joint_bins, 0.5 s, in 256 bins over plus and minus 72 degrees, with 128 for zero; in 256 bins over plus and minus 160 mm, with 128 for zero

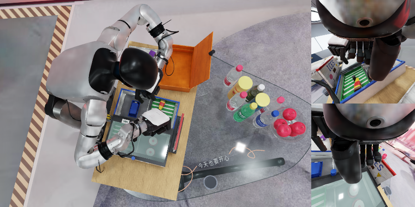R joints -23 -57 -12 -49 -61 -24 41, 214 -103 288, 11 -23 -97, 53 84 -13, 29, tips 6 92 209, -10 168 199, -14 78 131, -32 79 122, -52 87 115. L joints -73 76 -49 -8 89 -45 55, 143 34 282, -16 -11 -98, 56 81 -19, 47, tips -55 -85 193, -71 -183 185, -50 -79 119, -66 -79 108, -83 -83 96. Camera 234 -315 1457, -4 27 -96, 99 16 0

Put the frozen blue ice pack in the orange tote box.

127 128 124 129 131 123 130 89 128 128 128 128 128 128 128 128 128 128 128 128 128 128 128 102 108 118 126 139 103 118 137 128 129 128 128 128 128 128 128 128 128 128 128 128 128 128
